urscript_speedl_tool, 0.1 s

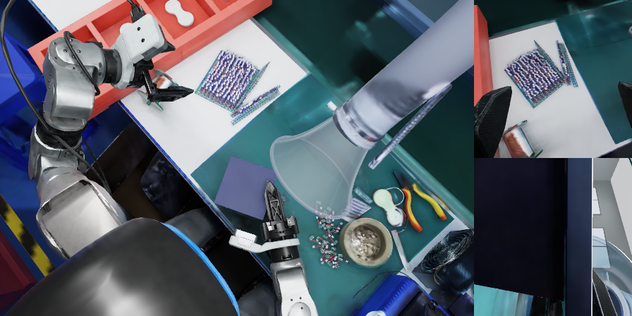R 60 638 115, -19 1 98, 0 -100 1, 4. L -98 537 295, 75 60 28, 37 -2 -93, 82. Camera 739, 0 97 26, 100 0 0

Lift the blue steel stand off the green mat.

speedl(in_tool([0.002, 0.007, -0.019, -0.05, 0.02, 0.07]), a=5) # right
rq_move(255) # right
speedl(in_tool([0.000, 0.000, 0.000, 0.00, 0.00, 0.00]), a=5) # left
rq_move(0) # left
